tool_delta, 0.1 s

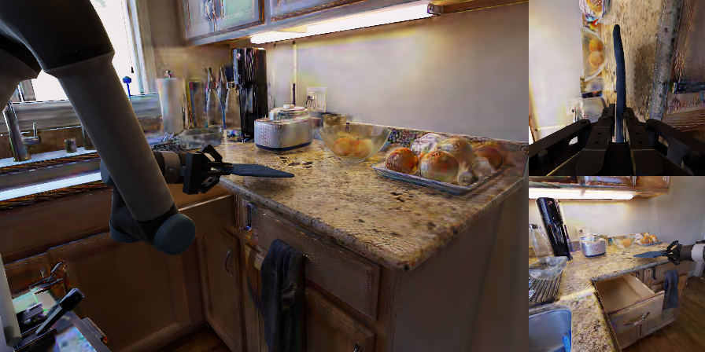R -112 239 797, 70 24 67, -17 97 -17, 7. Camera 316, -1 31 95, 100 4 0

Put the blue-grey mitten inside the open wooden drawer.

R454492474493503501494
